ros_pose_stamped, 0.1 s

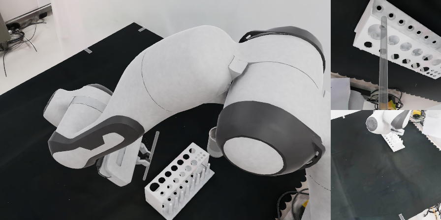R 436 88 222, -62 -44 -65, 57 -82 1, 7. Camera 97 376 907, 46 -49 -74, -73 -69 0
pose: {position: {x: 0.4364, y: 0.0879, z: 0.2220}, orientation: {x: 0.868, y: 0.268, z: -0.398, w: 0.128}}
gripper: {position: 0.0071}

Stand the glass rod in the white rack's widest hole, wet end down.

pose: {position: {x: 0.4259, y: 0.0890, z: 0.2274}, orientation: {x: 0.861, y: 0.256, z: -0.421, w: 0.126}}
gripper: {position: 0.0012}
